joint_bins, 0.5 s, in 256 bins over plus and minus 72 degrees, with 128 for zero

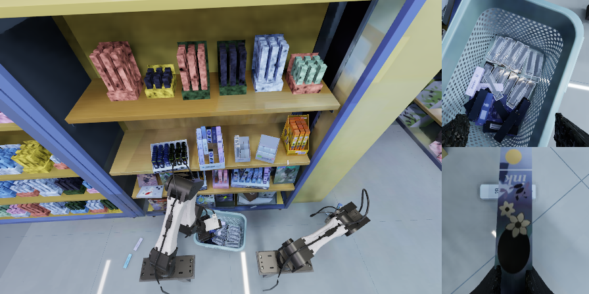R joints -66 189 112 15 -12 -20, 240 -686 98, 37 -35 -86, -68 -73 1, 15. L joints -25 139 21 49 25 50, 182 61 287, 10 -53 -84, -98 -18 -1, 64. Camera -103 1 1325, 63 -1 -78, -4 -100 -3

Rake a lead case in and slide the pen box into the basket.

130 146 171 82 137 126 0 128 128 128 128 128 128 176
